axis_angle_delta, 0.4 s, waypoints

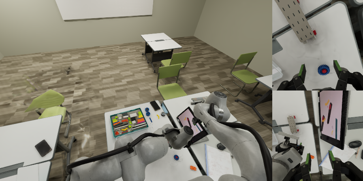R 431 -461 310, 0 0 -100, 34 -94 0, 50. L 316 -330 60, -1 1 -100, 0 -100 -1, 76. Camera -55 5 1137, 70 4 -71, 7 -100 1

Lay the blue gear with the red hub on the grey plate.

right rotation: 0.17 0.93 -0.33 0.4; gripper: 5.0
left position: -6.2 -1.2 -1.2; rotation: -0.07 -0.02 -1.00 10.4; gripper: 7.5
